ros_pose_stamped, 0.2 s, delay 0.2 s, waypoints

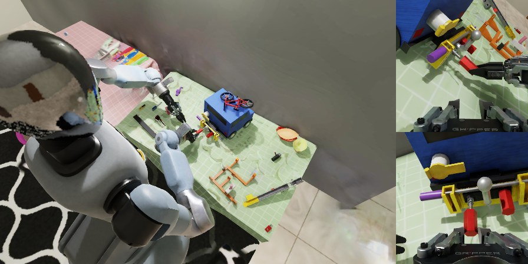R 502 71 49, 73 5 -68, -14 -96 -22, 19. L 499 170 65, -8 -85 -53, -79 -27 55, 27. Camera -15 -393 1122, 41 36 -84, 67 -75 0
right_pose: {position: {x: 0.5022, y: 0.0712, z: 0.0485}, orientation: {x: -0.911, y: 0.109, z: -0.390, w: 0.075}}
right_gripper: {position: 0.0193}
left_pose: {position: {x: 0.4993, y: 0.1696, z: 0.0653}, orientation: {x: 0.774, y: -0.404, z: 0.186, w: 0.450}}
left_gripper: {position: 0.0272}

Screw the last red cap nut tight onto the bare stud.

right_pose: {position: {x: 0.5103, y: 0.0672, z: 0.0477}, orientation: {x: -0.911, y: 0.109, z: -0.391, w: 0.074}}
right_gripper: {position: 0.0000}
left_pose: {position: {x: 0.4993, y: 0.1696, z: 0.0652}, orientation: {x: 0.775, y: -0.404, z: 0.185, w: 0.450}}
left_gripper: {position: 0.0267}
